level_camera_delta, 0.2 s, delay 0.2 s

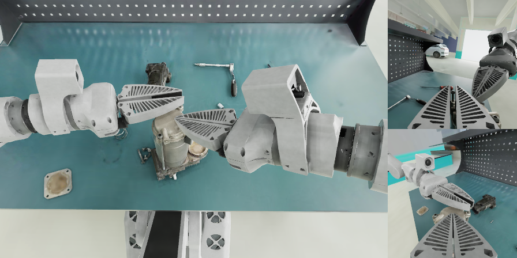R -23 318 172, -77 49 40, 53 16 83, 0. L -36 312 225, 96 12 24, 25 -12 -96, 10. Camera 546, 0 90 45, 100 0 0

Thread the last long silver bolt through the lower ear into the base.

R500502499500500500500 L500502500500500500490
